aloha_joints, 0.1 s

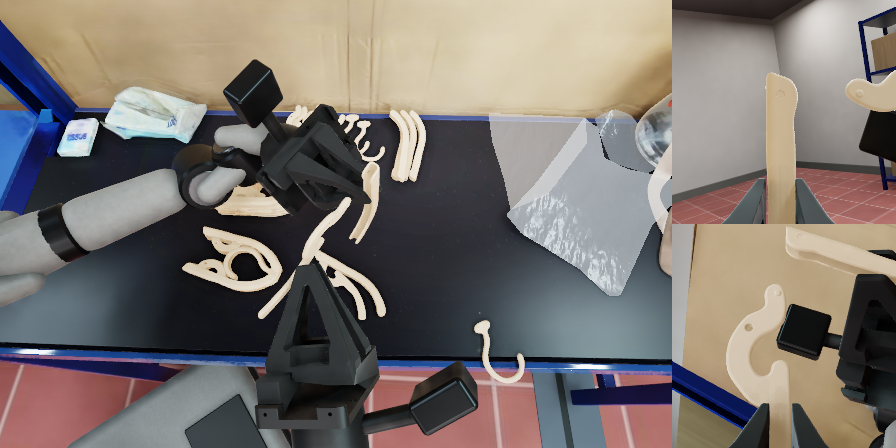R joints -12 60 -48 -124 104 2 -40, 391 10 247, 42 84 34, 44 14 -89, 9. L joints 6 17 -5 -97 38 -20 -77, 474 56 239, 17 -87 46, -95 -27 -14, 11. Camera 365 -80 550, 21 36 -91, 83 -56 -3
[0.100, 0.294, -0.081, -1.696, 0.663, -0.357, -1.340, 0.13, -0.201, 1.044, -0.840, -2.164, 1.823, 0.042, -0.695, 0.10]

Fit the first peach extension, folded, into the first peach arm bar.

[0.096, 0.293, -0.079, -1.698, 0.667, -0.360, -1.341, 0.00, -0.221, 1.026, -0.833, -2.151, 1.833, 0.056, -0.689, 0.00]
